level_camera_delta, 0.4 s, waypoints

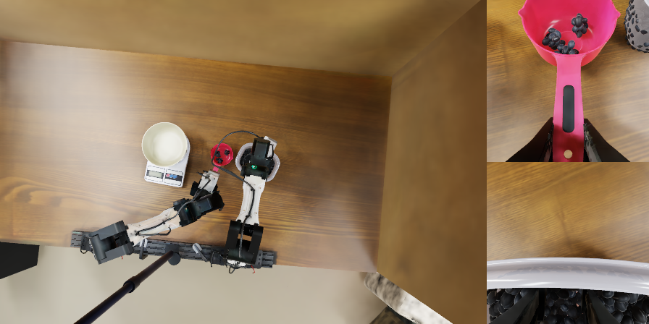R 59 1302 115, 10 95 30, 88 6 -47, 26. L -123 1302 28, 24 75 62, 93 2 -37, 20. Camera 1342, 0 100 7, 100 0 0

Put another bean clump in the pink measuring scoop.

R500509498498499500494 L500500500500500500480
